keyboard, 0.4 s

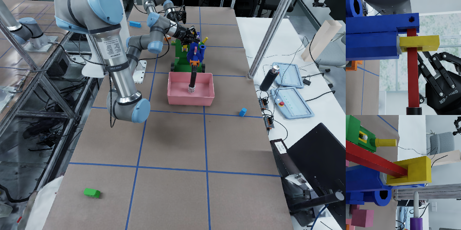R 148 633 1001, 83 51 20, 53 -85 -3, 13. L 27 640 1101, 20 10 -97, -2 -99 -11, 17. Camera 1012, 0 82 57, 100 0 0

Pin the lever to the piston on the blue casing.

R> a1 x13 L> x17
